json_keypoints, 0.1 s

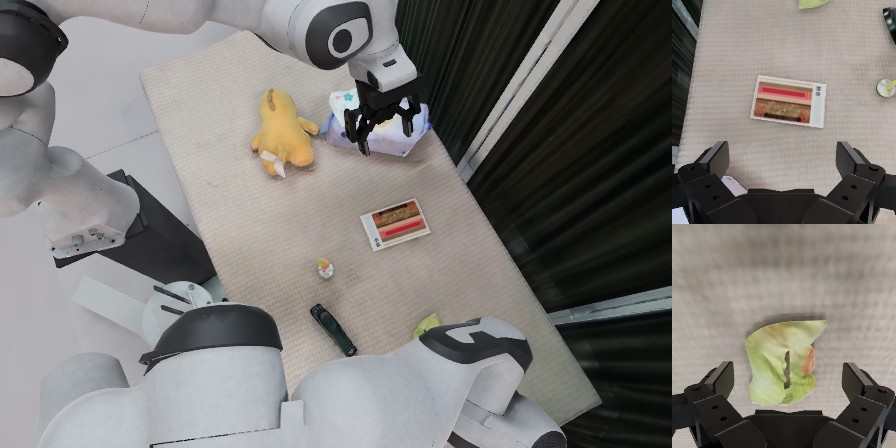R 529 -369 32, -1 43 -90, -100 0 1, 85. L 596 42 204, 0 -47 -88, -100 -3 1, 85. Camera 332 -286 968, 13 27 -95, 90 -43 0
{"right": {"points": [530.5, -420.1, 140.8, 581.7, -368.7, 31.7, 476.7, -368.8, 32.9]}, "left": {"points": [595.9, 98.6, 309.6, 544.0, 40.6, 204.3, 648.8, 43.3, 203.4]}}

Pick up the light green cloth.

{"right": {"points": [535.1, -414.3, 124.6, 586.6, -363.2, 15.6, 481.6, -363.8, 16.3]}, "left": {"points": [595.9, 98.7, 309.6, 543.9, 40.6, 204.3, 648.9, 43.3, 203.3]}}
